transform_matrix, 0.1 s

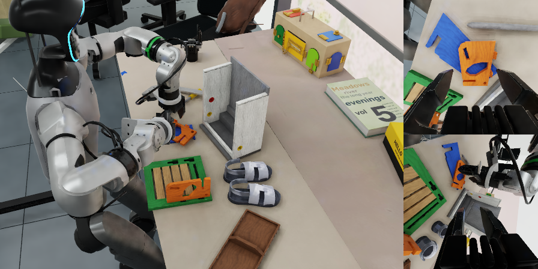R 230 -50 160, 35 76 -55, 14 54 83, 28. L 252 102 46, 1 3 -100, 73 68 3, 79. Camera 159 -756 767, 16 73 -67, 98 -21 0
right matrix: -0.927 0.137 0.348 0.230 0.365 0.538 0.760 -0.050 -0.083 0.832 -0.549 0.160; gripper: 0.028
left matrix: -0.682 0.731 0.006 0.252 0.731 0.682 0.032 0.102 0.020 0.026 -0.999 0.046; gripper: 0.079

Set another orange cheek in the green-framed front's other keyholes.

right matrix: -0.928 0.137 0.348 0.230 0.364 0.539 0.760 -0.050 -0.084 0.831 -0.550 0.161
left matrix: -0.694 0.720 0.008 0.255 0.719 0.694 0.037 0.102 0.021 0.032 -0.999 0.048; gripper: 0.080
